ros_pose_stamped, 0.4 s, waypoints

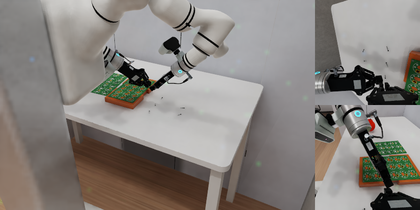R 338 -105 72, 0 70 -71, 100 0 -1, 2. L 339 -83 84, 42 -64 -64, 0 71 -71, 9. Camera -561 -571 642, 75 37 -54, 44 -90 0
right_pose: {position: {x: 0.3377, y: -0.1046, z: 0.0716}, orientation: {x: -0.656, y: -0.652, z: -0.267, w: 0.271}}
right_gripper: {position: 0.0016}
left_pose: {position: {x: 0.3393, y: -0.0825, z: 0.0836}, orientation: {x: -0.082, y: 0.903, z: -0.373, w: 0.197}}
left_gripper: {position: 0.0090}

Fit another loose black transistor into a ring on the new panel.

right_pose: {position: {x: 0.3376, y: -0.1049, z: 0.0714}, orientation: {x: -0.654, y: -0.654, z: -0.268, w: 0.269}}
right_gripper: {position: 0.0000}
left_pose: {position: {x: 0.3396, y: -0.0834, z: 0.0839}, orientation: {x: -0.080, y: 0.902, z: -0.374, w: 0.198}}
left_gripper: {position: 0.0000}
